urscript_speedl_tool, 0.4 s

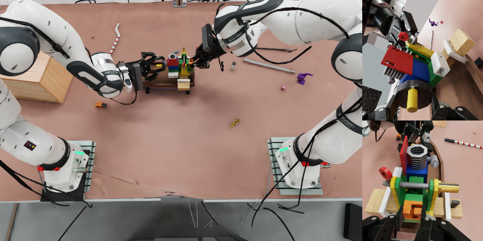R 53 856 638, -71 71 -1, -1 0 100, 29. L -91 866 640, 89 21 40, 3 86 -51, 56. Camera 1027, 0 93 37, 100 0 0

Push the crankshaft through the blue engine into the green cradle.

speedl(in_tool([0.000, 0.000, 0.000, 0.00, 0.00, 0.00]), a=5) # right
rq_move(254) # right
speedl(in_tool([0.010, 0.000, 0.017, 0.00, 0.00, 0.00]), a=5) # left
rq_move(208) # left
